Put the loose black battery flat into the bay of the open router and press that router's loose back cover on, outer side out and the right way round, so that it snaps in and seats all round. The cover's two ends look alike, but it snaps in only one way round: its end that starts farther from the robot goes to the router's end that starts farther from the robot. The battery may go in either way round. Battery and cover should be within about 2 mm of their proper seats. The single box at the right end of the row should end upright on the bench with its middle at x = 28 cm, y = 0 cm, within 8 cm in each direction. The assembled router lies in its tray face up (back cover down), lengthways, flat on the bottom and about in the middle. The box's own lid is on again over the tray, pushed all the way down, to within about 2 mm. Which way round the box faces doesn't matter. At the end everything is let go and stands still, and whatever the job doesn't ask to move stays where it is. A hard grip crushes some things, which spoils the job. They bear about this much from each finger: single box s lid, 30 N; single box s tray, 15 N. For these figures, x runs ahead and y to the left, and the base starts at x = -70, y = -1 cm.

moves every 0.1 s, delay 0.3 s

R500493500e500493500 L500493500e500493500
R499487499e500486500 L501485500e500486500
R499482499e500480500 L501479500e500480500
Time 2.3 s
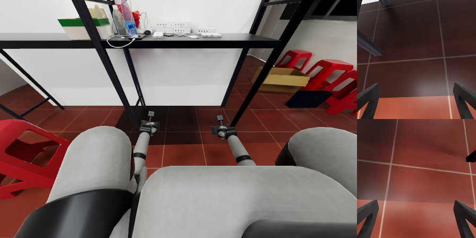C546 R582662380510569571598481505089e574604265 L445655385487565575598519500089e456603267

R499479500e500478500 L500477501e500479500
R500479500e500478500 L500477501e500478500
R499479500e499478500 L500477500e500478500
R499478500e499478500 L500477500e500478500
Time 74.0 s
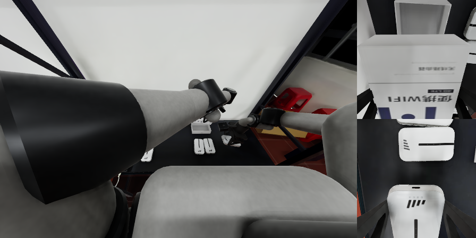C546 R570625331474597500498500600063e620531264 L542619371472596501507503400085e515537301

L481498488500498503500
L486491493501499502500
L484492494501498500500
L472494493
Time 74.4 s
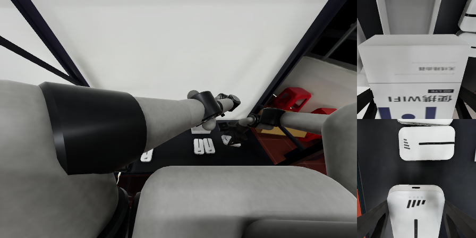C546 R570625331474597500498500600063e620531264 L537621367461592498510502401085e515542301

L464495490502499498500e440477526
L445499481501500498500e416470535
L423503475498497499500e407470531
L411501477499496498500e403473521
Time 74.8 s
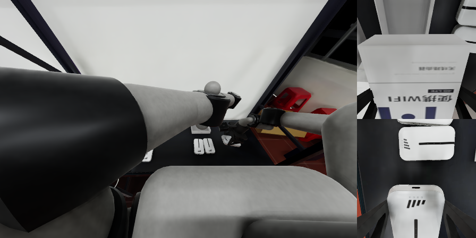C546 R570625331474597500498500600063e620531264 L536619365463593501509504400085e513536298

L416499479500497496500e407478509
L428499482500497495500
L439500484500498494500
R496499504 L443501481498499494500
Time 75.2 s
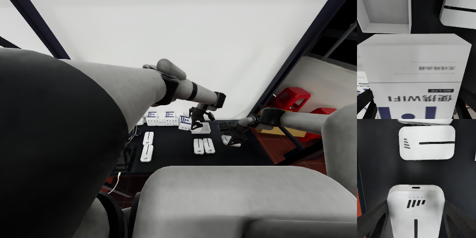C546 R570625331474597500498500600063e620531264 L511621354469595500507502400085e480527306

R493499509 L442502481498500494500
R483499520500500502500 L439501482499500495500
R477498530500500503500 L440503480499499495500
R467497539500500504500 L442502481499499495500
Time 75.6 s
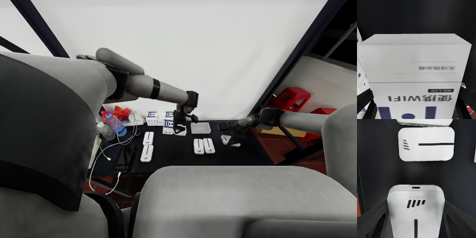C546 R569626331474597500498500600063e619532266 L493621348477597501506503400085e457523303

R461497542500499504500e482527535 L442501481500500494500
R459495545500499504500e477526537 L441500482500500495500
R459494546500499504500 L440501482500500495500
R459496542500499505500 L443501482499500495500e471492460
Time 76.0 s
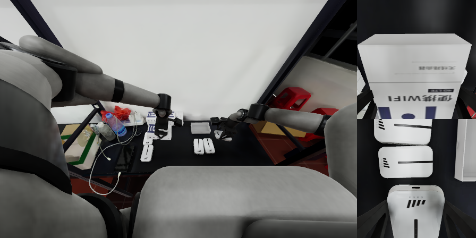C546 R560627343470596500499500600063e616541274 L471622340486599500504501400085e439517290

R461496542500500505500 L445501480498500495500e474495461
R468498534500500504500 L451503480498499495500
R474502527500499503500 L459504482498499496500
R484508514 L466504485498499498500
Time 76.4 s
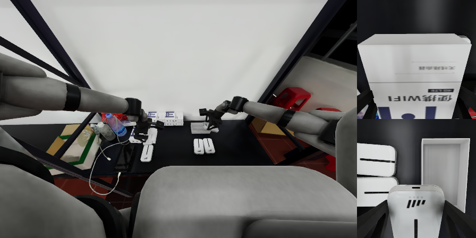C546 R545627360466594499498500600063e606552287 L449622334493600502502502400085e427512275

R492512507 L473504487498499498500
R497507502 L484503492
R498502500 L491503494
R499497501 L497502495
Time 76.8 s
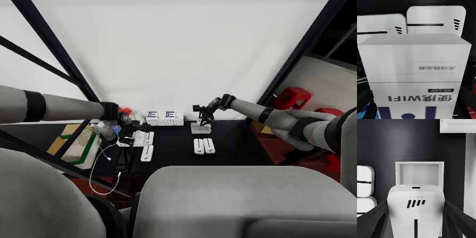C546 R537629370463593500497499600063e597557294 L436623329499600502501502400085e422511266

R499497502 L498502495
R499497502 L499503495
R499496502 L499502497
R500497502 L499501498
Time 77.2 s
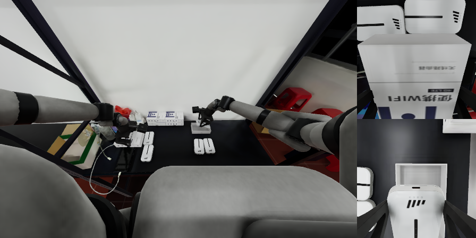C546 R537632369463593499497500600063e596559294 L433623328500600502502502400085e421511264

R500497502
R500498501
hold
hold
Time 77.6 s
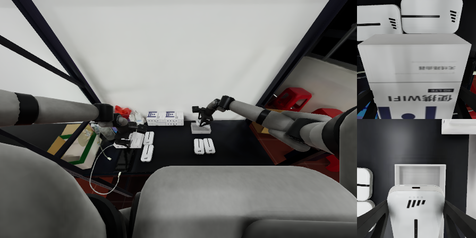C546 R536631369463593499497500600063e596559294 L433623328500600501502501400085e421511264

hold
R498503501
R496508502
R496512502
R496514500
R498511499
R498510499
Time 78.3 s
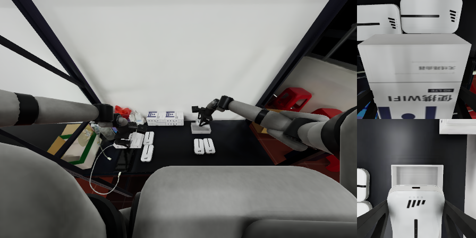C546 R536633371463593499497500600063e595559295 L433623327500600501502501400085e421511264

R499509500
R499509500
R499508500
R499508499
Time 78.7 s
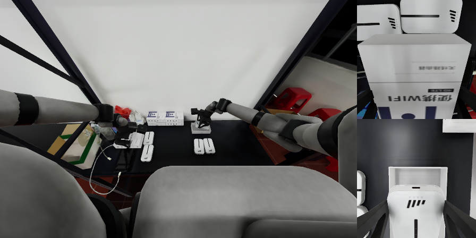C546 R535637370463593499497500600063e593562295 L433623327500600501502501400085e421511264

R499507500
R500508500
R500507500
R499505499
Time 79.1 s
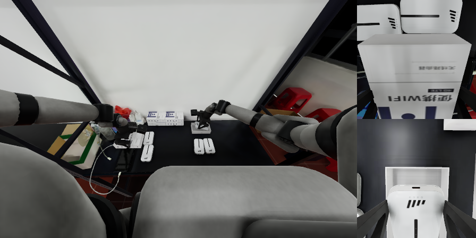C546 R535639371463593499497500600063e593563295 L433623327500600501502501400085e421511264

R499502500
hold
hold
hold
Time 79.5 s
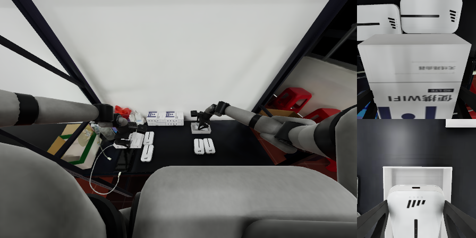C546 R535642370463593498497500600063e592564295 L433623327500600501502501400085e421511264

R500500500501500500514
R500500500501500500506
hold
hold
hold
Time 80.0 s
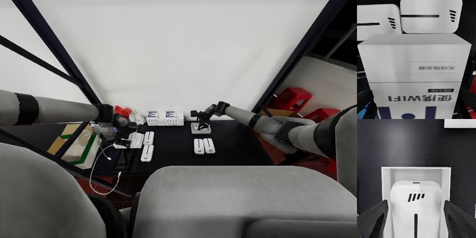C546 R535642371463593499497500600069e592564295 L433623327500600501502501400085e421511264

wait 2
R500496499
R500493499
R503492499501501495522
R506493498502501490522
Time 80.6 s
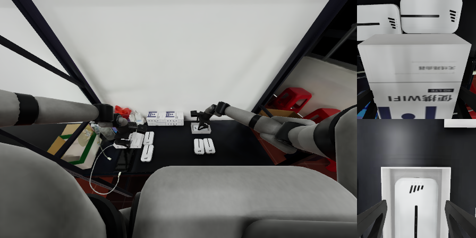C546 R535642371463593500497499600068e592564295 L433623327500600501502501400085e421511264

R507494498505500485513
R509495498506501483500
R510496498506501483500
R509496499506501484500
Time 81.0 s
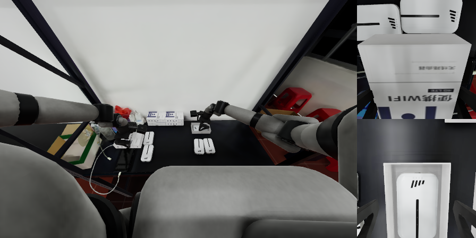C546 R537640370471596502498497600089e593562296 L433623327500600501502501400085e421511264

R505496499504501488500
R501496499503500491500
R501497500502500495500
R500498499
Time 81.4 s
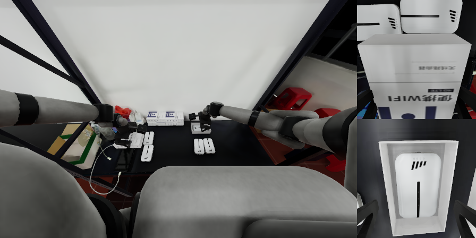C546 R541640369494599510498489599089e591558297 L433623327500600501502501400085e421511264

hold
hold
hold
hold
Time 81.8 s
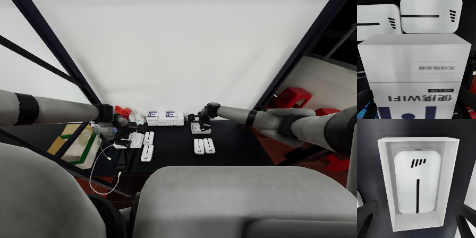C546 R541639369499599513497487599089e590557298 L433623327500600501502501400085e421511264

hold
R500502500
R500505500500501499500
R499507500
R499506499
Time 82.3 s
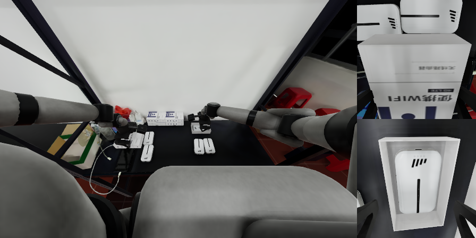C546 R542639369500599513497487599089e590557298 L433623327500600501502501400085e421511264

R500507501
R501507503
R500505503
R499503504499500500500
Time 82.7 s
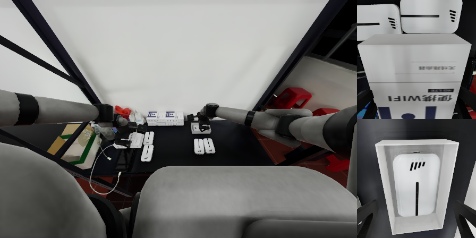C546 R541640370500599514498486599089e589558299 L433623327500600501502501400085e421511264

R499503507497500500500
R499501505
R499502503495500500500
R499504502493500500500
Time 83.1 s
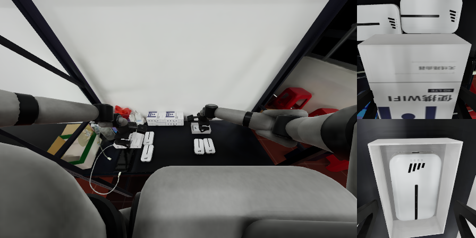C546 R541643371501599512498488599089e587559299 L433623327500600501502501400085e421511264

R499504503493500501500
R499504501493500501500
R499503500495500500500
R498503499
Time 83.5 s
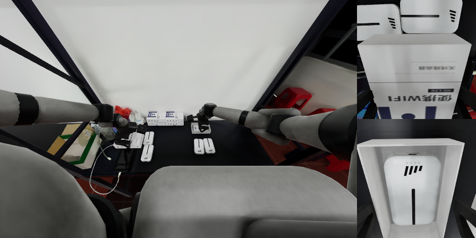C546 R541645372502600506498494600089e584559301 L433623327500600501502501400085e421511264

R498504498
R500506498498500501500
R501505498
R500502499
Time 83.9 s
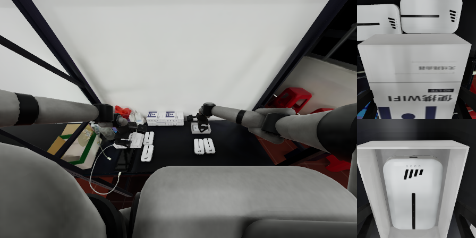C546 R541647372502600502498499600089e581560302 L433623327500600501502501400085e421511264

hold
hold
hold
R499499500499500500495
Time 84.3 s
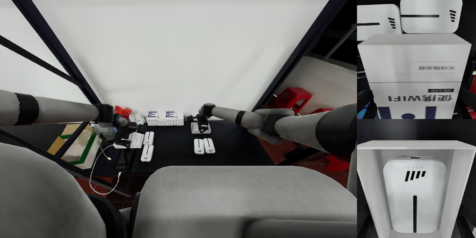C546 R541648371502600501498500600089e581560302 L433623327500600501502501400085e421511264

R500500499499500500495
R500500499499500500492
R500500500500500500495
hold
hold
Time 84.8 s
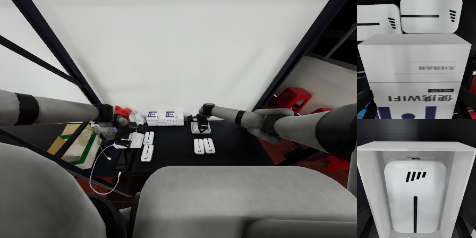C546 R541648372502600500498500600083e581560302 L433623327500600501502501400085e421511264

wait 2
R500490500
R500480500
R501474499
R501471501
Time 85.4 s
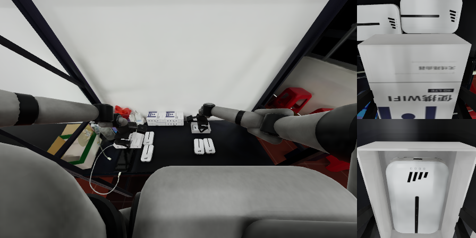C546 R541648372501600500498500600081e581560302 L433623327500600501502501400085e421511264

R501482500
R501493499
R501499497
R501499497
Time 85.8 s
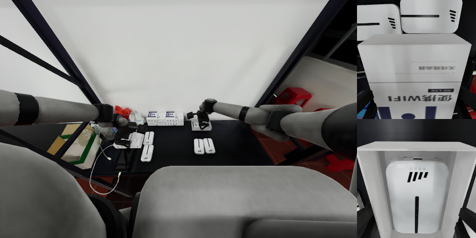C546 R541639372501600501498499600081e583556302 L433623327500600501502501400085e421511264

R500499497
R499498499
R499498500
R499498500
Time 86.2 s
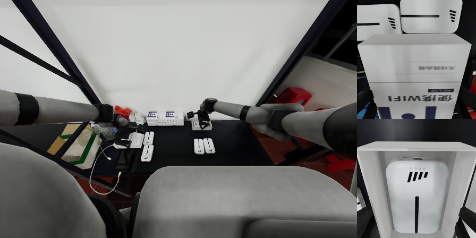C546 R541639372502600500498500600081e584556302 L433623327500600501502501400085e421511264

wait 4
R490499484
R480498468
R471499462
R470499468
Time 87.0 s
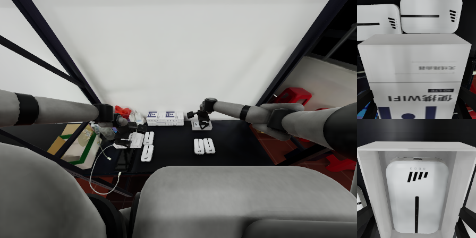C546 R541638370502600500499500600081e584556302 L433623327500600501502501400085e421511264

R469500473
R464500474
R457500474
R456499475
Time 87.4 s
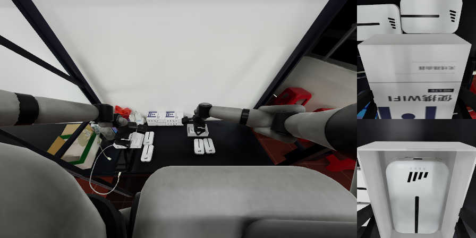C546 R531638357503600499499501600081e585556301 L433623327500600501502501400085e421511264

R457499476
R457499476
R456499475
R457499476
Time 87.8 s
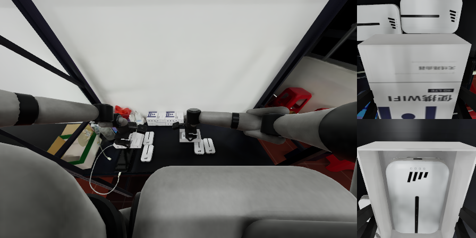C546 R516638345503600498499502600081e578560303 L433623328500600501502501400085e421511264

R458499477
R458499477
R464504481
R469508484
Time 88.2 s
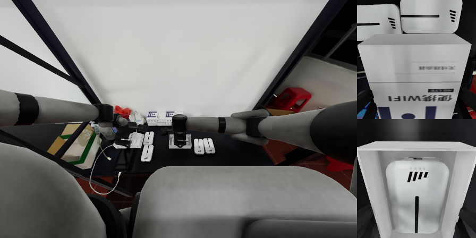C546 R500638334502600498499502600081e568564304 L433623328500600501502501400085e421511264

R481514491
R489517495
R495516500
R497514501
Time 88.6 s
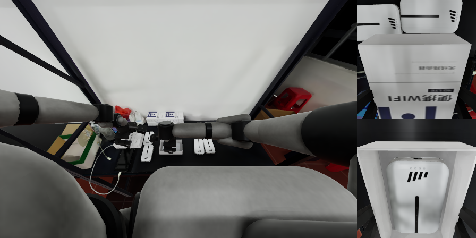C546 R488641326502600498498502600081e557569303 L433623328500600501502501400085e421511264

R496509502
R497506503
R497502503
R497500504e499496502
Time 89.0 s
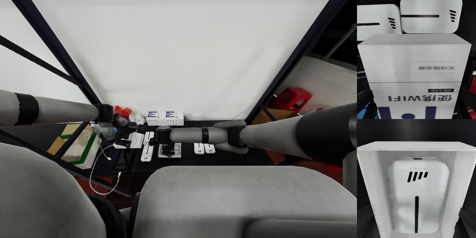C546 R487647324502600498499502600081e555573301 L433623328500600501502501400085e421511264

R497500503e500496502
R498500502
R498500503
R498500503
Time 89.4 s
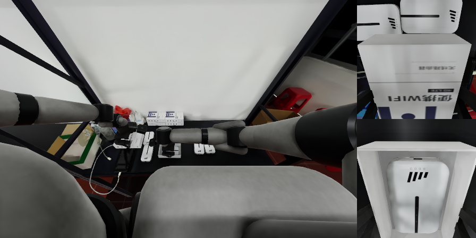C546 R486648324502600499499501600081e555573301 L433623328500600501502501400085e421511264

R499499502
hold
hold
hold
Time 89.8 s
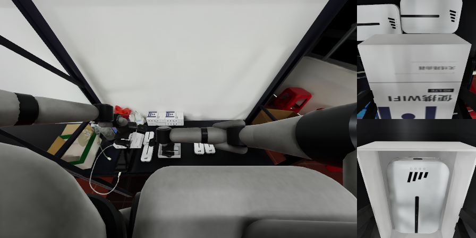C546 R486648325502600499498501600081e554573301 L433623328500600501502501400085e421511264

hold
R500499500500500501509
R500499500500500501509
R500500500500500500506
hold
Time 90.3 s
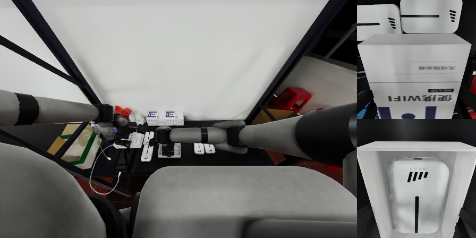C546 R486648325502600500498500600082e554573301 L433623328500600501502501400085e421511264

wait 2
R501488500
R502477500
R512470501
R523472500
